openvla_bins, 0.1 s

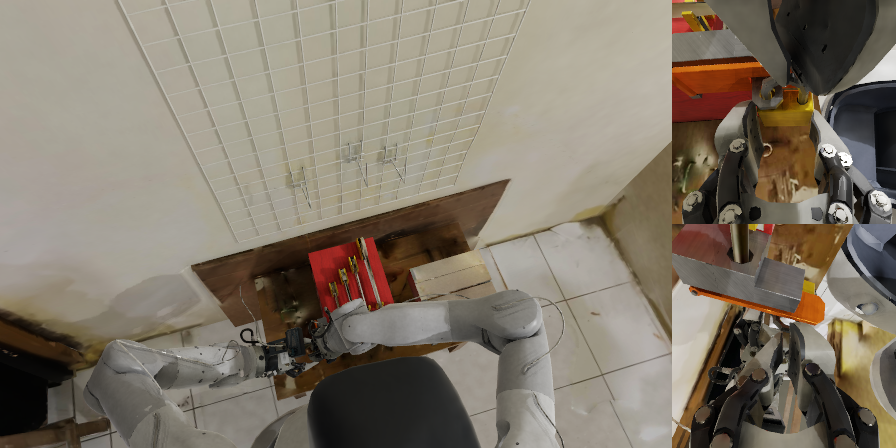R -51 316 1259, -37 41 83, 47 86 -21, 3. L -58 342 1317, 88 1 48, 21 89 -41, 43. Camera 1481, -1 -41 -91

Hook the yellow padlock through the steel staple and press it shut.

128 128 128 128 128 128 2 128 128 128 128 128 128 0
